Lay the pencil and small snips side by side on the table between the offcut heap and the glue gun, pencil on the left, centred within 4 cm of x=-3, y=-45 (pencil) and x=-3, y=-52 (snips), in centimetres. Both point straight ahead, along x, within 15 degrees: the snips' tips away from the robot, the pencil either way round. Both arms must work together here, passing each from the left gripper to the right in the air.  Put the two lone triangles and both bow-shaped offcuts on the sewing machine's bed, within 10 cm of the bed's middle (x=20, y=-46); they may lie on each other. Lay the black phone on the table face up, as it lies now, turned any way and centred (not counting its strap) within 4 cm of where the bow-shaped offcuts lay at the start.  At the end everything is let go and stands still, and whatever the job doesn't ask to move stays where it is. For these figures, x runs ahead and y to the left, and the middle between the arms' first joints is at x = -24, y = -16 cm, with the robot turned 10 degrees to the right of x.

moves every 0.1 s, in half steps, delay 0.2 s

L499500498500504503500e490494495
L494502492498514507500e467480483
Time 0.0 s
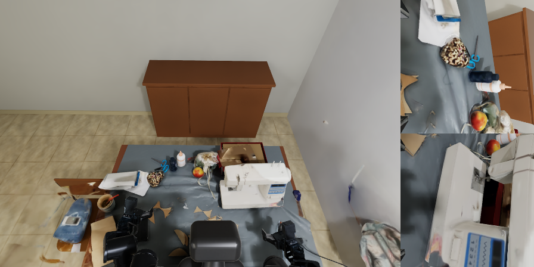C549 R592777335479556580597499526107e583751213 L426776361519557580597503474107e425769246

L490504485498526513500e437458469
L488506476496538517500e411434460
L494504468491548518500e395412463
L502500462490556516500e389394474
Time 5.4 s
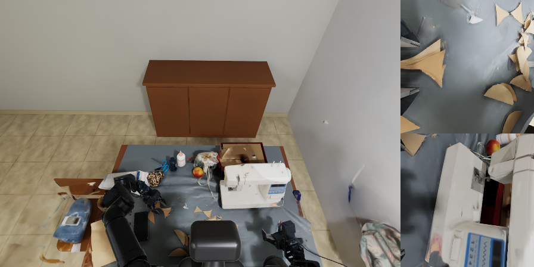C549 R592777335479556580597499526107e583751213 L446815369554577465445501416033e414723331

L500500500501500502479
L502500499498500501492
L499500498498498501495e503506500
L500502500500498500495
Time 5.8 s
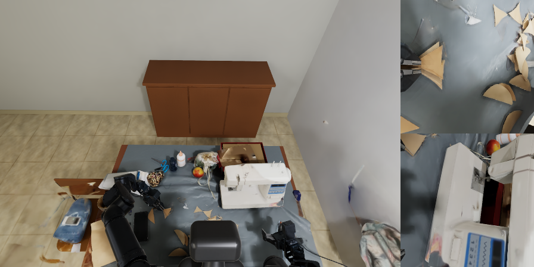C549 R592777335479556580597499526107e583751213 L446815369554577465445501417006e414722331

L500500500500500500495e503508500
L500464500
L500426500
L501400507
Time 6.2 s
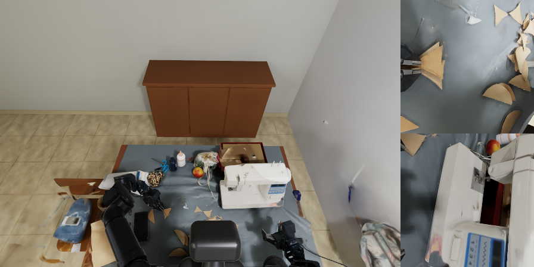C549 R592777335479556580597499526107e583751213 L446813368554577465445500416006e412718331

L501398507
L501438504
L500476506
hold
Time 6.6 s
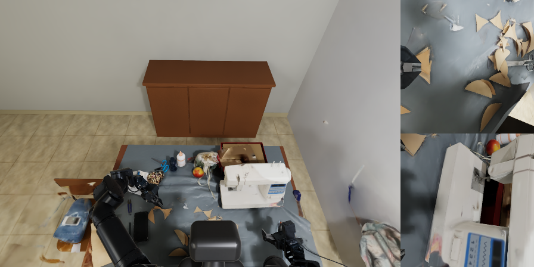C549 R592777335479556580597499526107e583751213 L446796370554577466445501416000e408705330

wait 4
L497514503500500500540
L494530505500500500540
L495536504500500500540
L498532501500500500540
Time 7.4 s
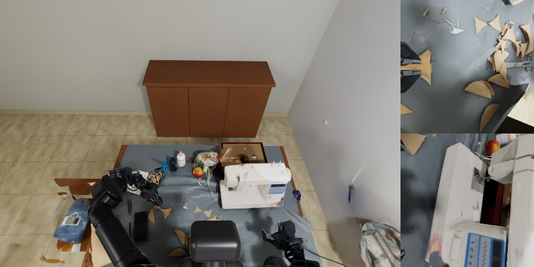C549 R592777335479556580597499526107e583751213 L445799370554577466446501416028e408706330

L500524503500502500530
L501514502500502500518
L501512502500500500506
L500512503
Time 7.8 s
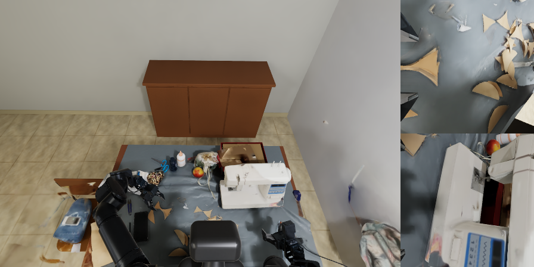C549 R592777335479556580597499526107e583751213 L444803371553577466446500416069e409711330

L501512502
L500512500
L501512502
L501512502
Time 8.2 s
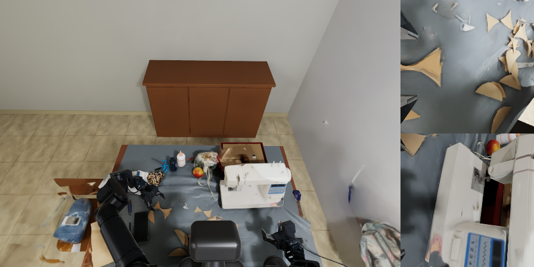C549 R592777335479556580597499526107e583751213 L443806371554577466446500416070e410714331

L503508500
L502504499
hold
hold
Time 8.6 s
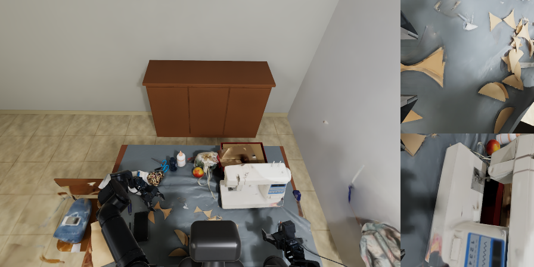C549 R592777335479556580597499526107e583751213 L443807371554577466446500416070e411715331

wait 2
L507512496500498500464
L510522494500494500464
L508526488497494500474
L505522488497496500492
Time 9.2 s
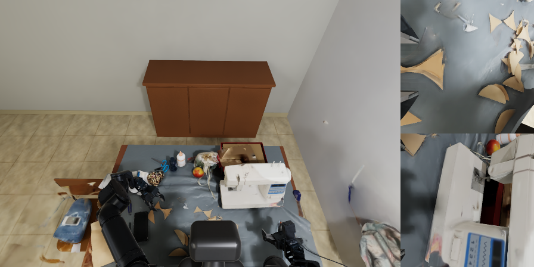C549 R592777335479556580597499526107e583751213 L445809371555577468448501415042e411716331

L505518493500496500500
L503514497
L500514494
L500514497
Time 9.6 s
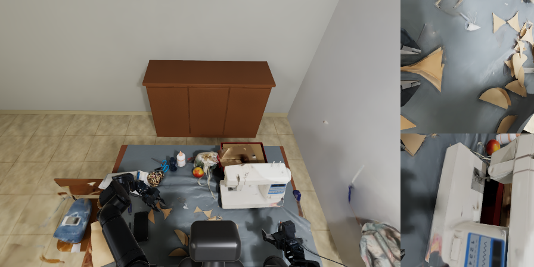C549 R592777335479556580597499526107e583751213 L446812370556577469450501413035e411718330

L500512500
L500510500
L500510500
L502506499
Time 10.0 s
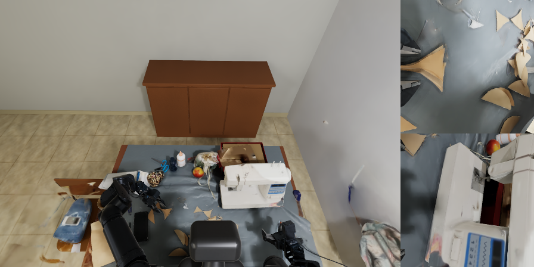C549 R592777335479556580597499526107e583751213 L445815370555577469450501413035e412719330

hold
hold
hold
hold
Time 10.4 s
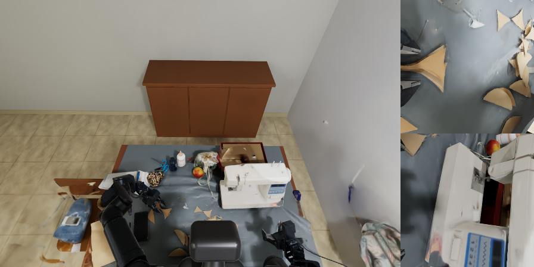C549 R592777335479556580597499526107e583751213 L445815370556577469450501414035e412720330

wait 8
L502502499498500501465
L502502499498500501465
L502502499500498500477
L496502501500498503495
L496502498
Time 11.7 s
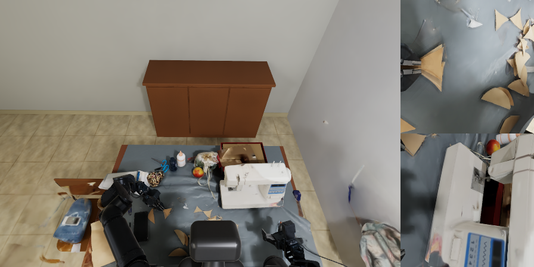C549 R592777335479556580597499526107e583751213 L446815370556577469450501413005e412720331

L496502498
L496502498
L496502498
L496502498
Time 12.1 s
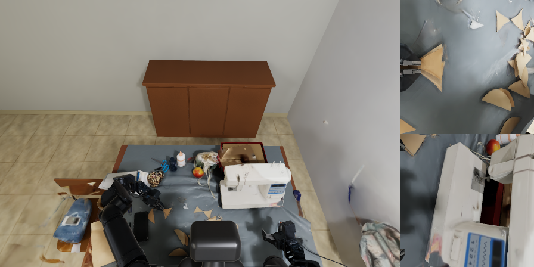C549 R592777335479556580597499526107e583751213 L446815370555577469450501413005e412719331

L496502498
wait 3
L499498498
L499492498
L500484500
L503474503
L507452505
L507436505
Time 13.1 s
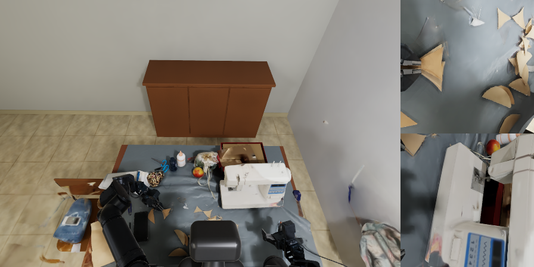C549 R592777335479556580597499526107e583751213 L445813369554578468450499413005e410715330

L508418509
L506408508
L506438508
L506472508
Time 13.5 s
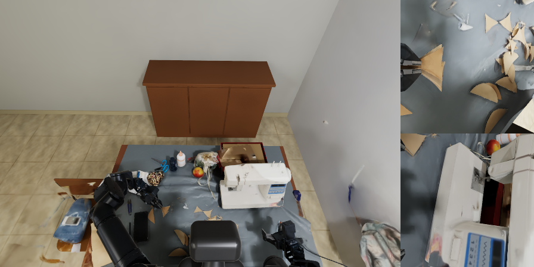C549 R592777335479556580597499526107e583751213 L445800369554577467450498413005e407706329

L507494502
L507496502
L507494502
L507494502
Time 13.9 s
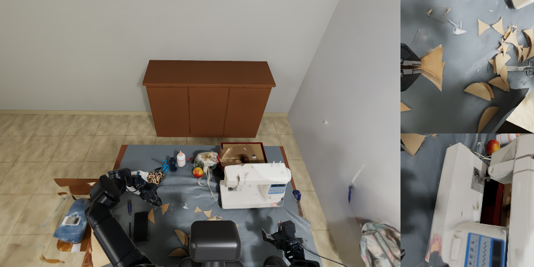C549 R592777335479556580597499526107e583751213 L445797369555577468450499413005e406702328

L505496503
L504498502
hold
hold
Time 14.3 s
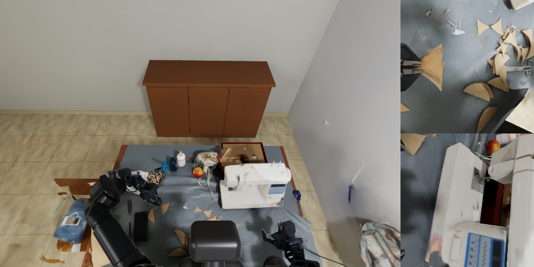C549 R592777335479556580597499526107e583751213 L445796369555577468450500413005e406702328

hold
L511498504500498497496e500500500
L533494511502490493496e501498502
L564492519504480486496e503490503
L589484527504472483496e504486502
L604480530503466482496e505480503
L616474528502462480496e505476503
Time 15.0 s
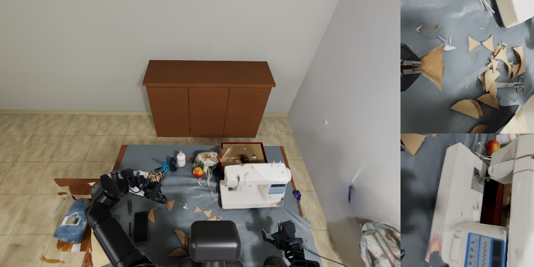C549 R592777335479556580597499526107e583751213 L460794375567572482467507406005e406699328

L613476519498460486496e507474502
L606478507497460490496e507472502
L595480495496462493496e507472502
L578486481494466500496e506472500
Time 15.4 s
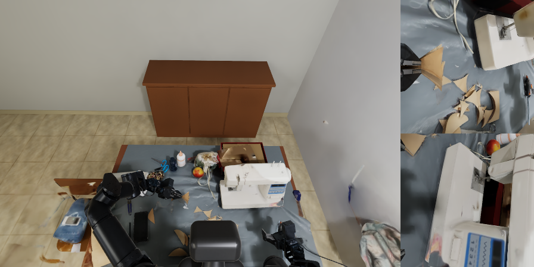C549 R592777335479556580597499526107e583751213 L479790380576565502495509401005e407695329

L563492470493472504496e506474500
L550494463494478505496e506476500
L533500461495482507496e506480500
L521502463497488508496e504484499
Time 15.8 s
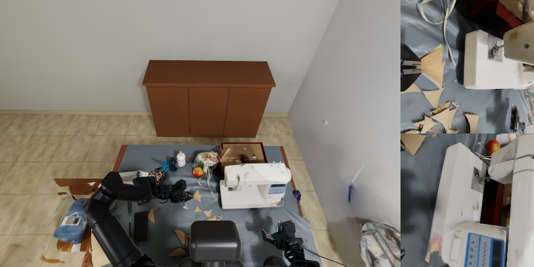C549 R592777335479556580597499526107e583751213 L493789374572567518519506402005e408690329

L512500477497494505496e502490499
L505498490e500496500
hold
hold
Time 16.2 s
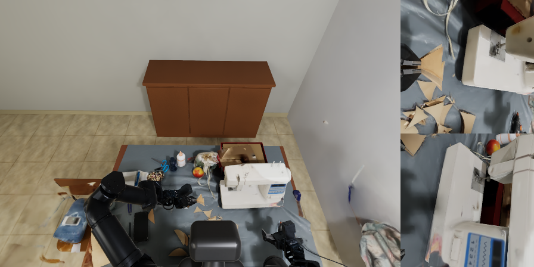C549 R592777335479556580597499526107e583751213 L495789371569569520523504403005e409688329

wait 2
L504502502501498502496e501502502
L516504507504496499496e509508508
L537504513506492495496e517516517
L555506519508486494496e525526523
L572506523508482494496e533536527
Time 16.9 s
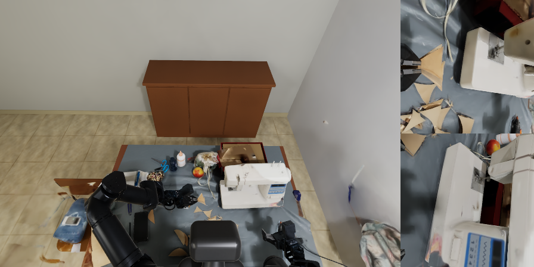C549 R592777335479556580597499526107e583751213 L498789372569568525527507404005e411690331

L585506520508480491496e540544532
L592506516508478491496e546552532
L597504509505474488496e549560529
L599502502504470486496e553564526
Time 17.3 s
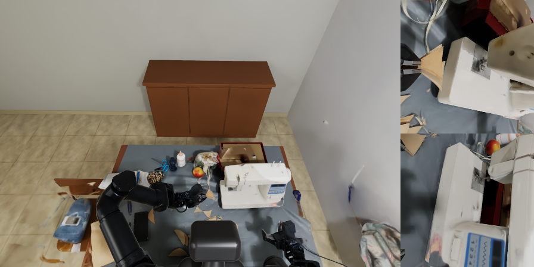C549 R592777335479556580597499526107e583751213 L515790378566561543545513412005e420699337

L595502495500468487496e555568521
L590500486498468488496e555570516
L581500481497468490496e553570510
L569502473492470491496e549568505
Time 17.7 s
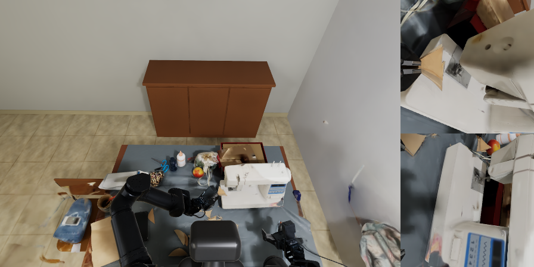C549 R592777335479556580597499526107e583751213 L531789379559556558564511424005e429710340

L558500472488472492496e544562499
L546500474489474493496e539554496
L536498477490478495496e533544496
L524500479492484497496e525534495
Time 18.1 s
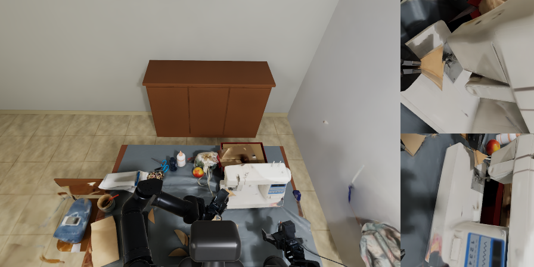C549 R592777335479556580597499526107e583751213 L542789373547557567580503440005e438722341

L514500488496490498496e515520495
L506502495e506510498
hold
hold
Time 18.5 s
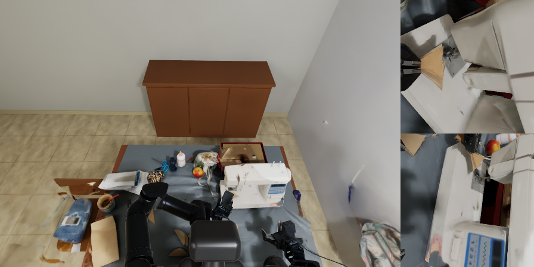C549 R592777335479556580597499526107e583751213 L545789371544559568584501445005e442726341

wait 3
L515508524
L532516547
L535524557
L533530551
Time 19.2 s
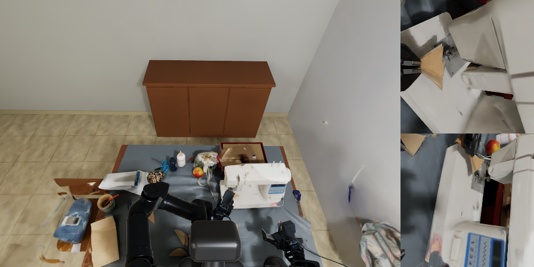C549 R592777335479556580597499526107e583751213 L548791376544559568584500445005e444727341

L517524530
L505514509e503522492
L500506500497500500526e494518492
L497504500497498500526
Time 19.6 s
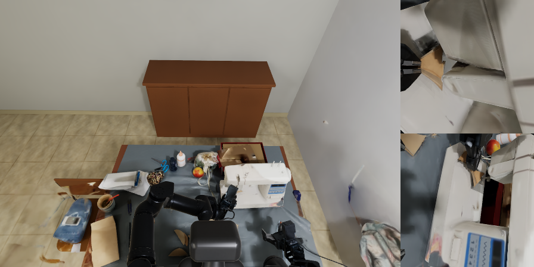C549 R592777335479556580597499526107e583751213 L552795382544559568584501445004e450729340

L498500501500500500521
L498500501500500500506
hold
hold
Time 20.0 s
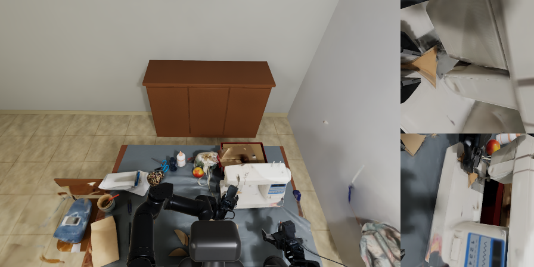C549 R592777335479556580597499526107e583751213 L552795382544559567584500445029e449730340

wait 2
L494474492
L489450483
L489452478502502499540
L488472476502502499540
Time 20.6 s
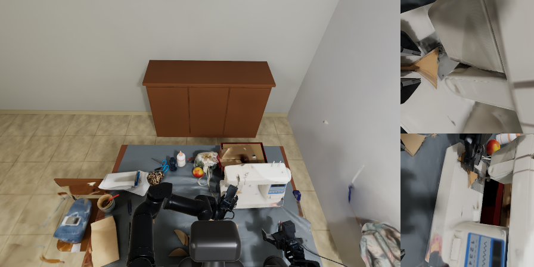C549 R592777335479556580597499526107e583751213 L550790380543560567584500446035e447729340

L485486476500500500540
L489488481502500499540e482510494
L493490485502500499536e484512493
L494496484499500498523
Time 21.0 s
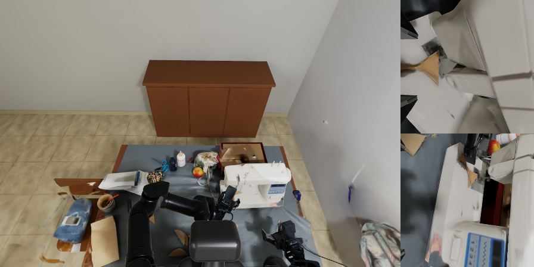C549 R592777335479556580597499526107e583751213 L548787376543559568584501446083e443727340

L497494487499502498509
L497494490
L495494491
L495494491
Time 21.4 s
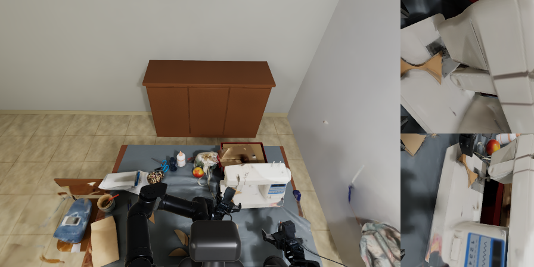C549 R592777335479556580597499526107e583751213 L546786374544559567584500445107e441728340

L496494493
L499496496
hold
hold
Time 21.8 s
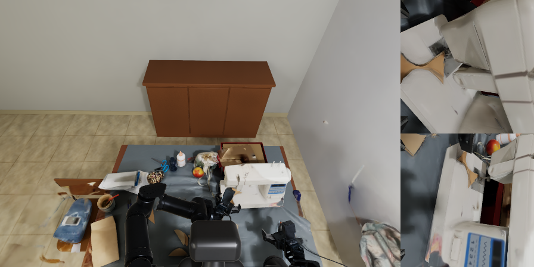C549 R592777335479556580597499526107e583751213 L546786373544559567584500445107e440728339

hold
L494500502e497498500
L472508511500496503500e482498497
L443518520500494506500e462496493
L411528526499492508500e443492488
L383536529498490513500e425488480
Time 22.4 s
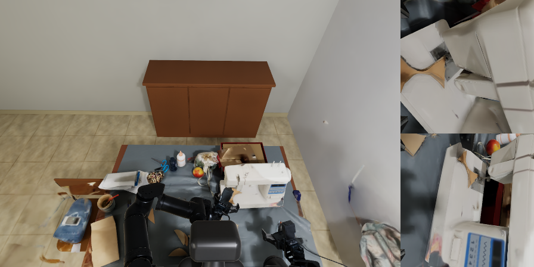C549 R592777335479556580597499526107e583751213 L540787375542560568585501447107e435727338

L359540529496486514500e413484472
L339540524495484512500e401480461
L323540514493482514500e392478447
L311536501492478512500e390474433
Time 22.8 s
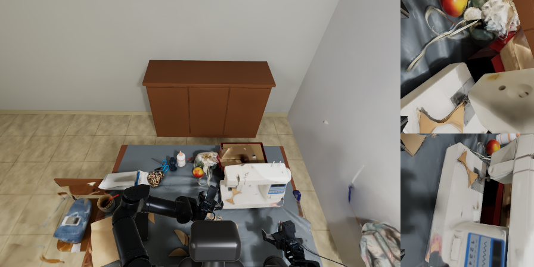C549 R592777335479556580597499526107e583751213 L514794380531565570589507454107e419725332

L307534483491478511500e392472419
L307530468489476509500e395470405
L311524451488474508500e404470393
L325518436487472506500e414470381
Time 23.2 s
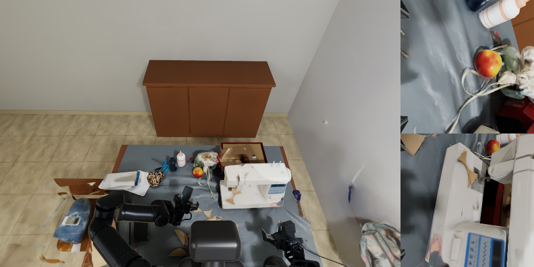C549 R592777335479556580597499526107e583751213 L475801378514571569594512468107e398719317

L339514425486472502500e426472374
L359508415487472498500e440472368
L375504409489472496500e455474367
L400502407490474495500e471478370
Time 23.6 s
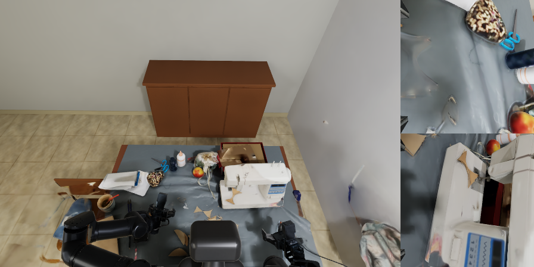C549 R592777335479556580597499526107e583751213 L439804361499577563599511488107e382713290

L419500411492474494500e484482377
L437500414492476491500e495486386
L456496427494478490500e503492395
L469494442498480491500e508494414
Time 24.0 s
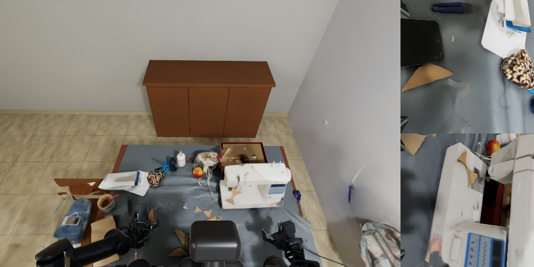C549 R592777335479556580597499526107e583751213 L425804346493581559600506504107e378710269

L481494453499484493500e510496431
L489496465498488494500e510496450
L493496480499494496500e507498471
L498498491e502498487
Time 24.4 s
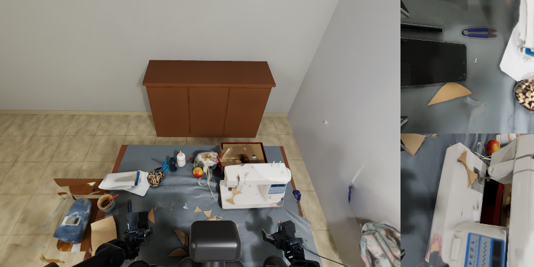C549 R592777335479556580597499526107e583751213 L420803336490582556599501515107e379709254

hold
hold
hold
hold
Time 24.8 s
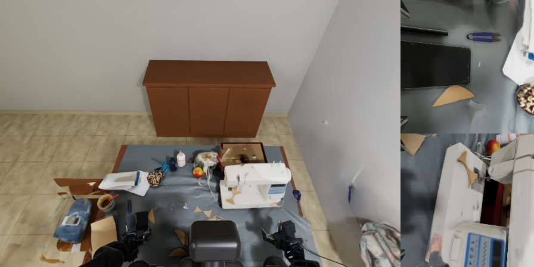C549 R592777335479556580597499526107e583751213 L420803335491582556599500516107e380709253

L497518524500500500482
L491536547500500500481
L489532543498500501485
L489534543
L489540552
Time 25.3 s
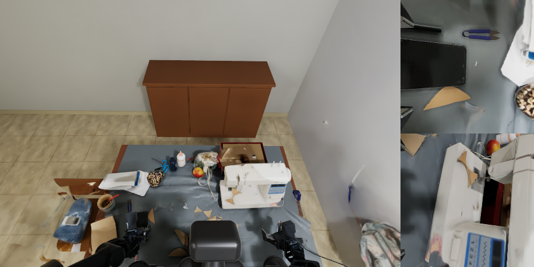C549 R592777335479556580597499526107e583751213 L418807341491582556599500516088e379710261

L491532542
L494528518
L497530503
L499526496
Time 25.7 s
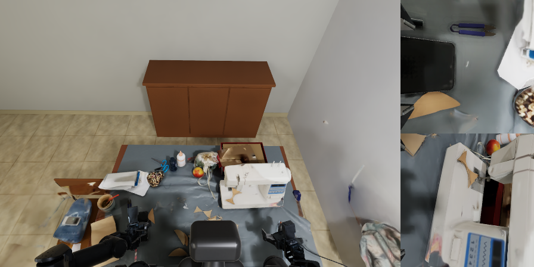C549 R592777335479556580597499526107e583751213 L417813349491582556599500516088e378711272

L499518496
L497510497500500500476
L497506497500500500476
L499504498498500501483
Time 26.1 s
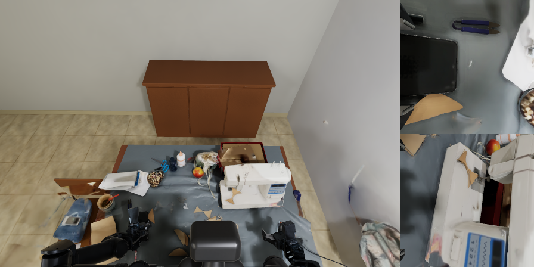C549 R592777335479556580597499526107e583751213 L417817349491582556599500516082e378712276

L500504497498500501486
L500504497500500500486
L500504497500502500486
L500470497
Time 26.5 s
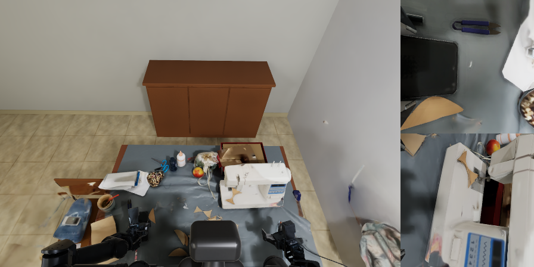C549 R592777335479556580597499526107e583751213 L417817349490582557599500517079e378712274

L499436498
L499408508
L500404513
L499440511
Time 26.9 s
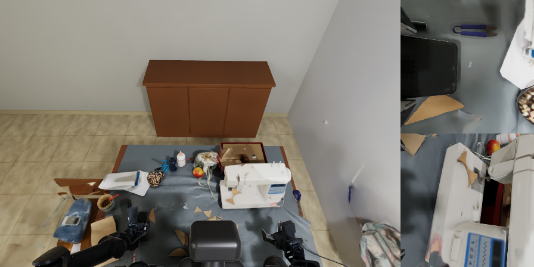C549 R592777335479556580597499526107e583751213 L417807347491583555599501515079e378711267

L499476511
hold
hold
hold
